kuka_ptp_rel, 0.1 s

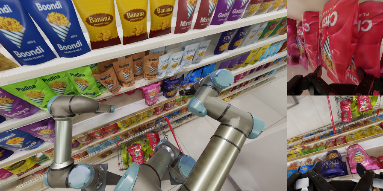R joints 44 -127 111 -96 -70 -42, 373 -366 425, 48 0 -87, -1 100 0, 87. L joints 84 -37 98 -240 -118 -5, 763 240 178, 84 -54 -3, 53 84 -11, 87. Camera -61 -57 972, 63 -3 -77, -7 -100 -2

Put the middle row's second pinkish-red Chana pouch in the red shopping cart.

L: PTP_REL {A1 0.02, A2 -0.25, A3 0.61, A4 -0.20, A5 -3.70, A6 0.10}
L: GRIP(87.6)
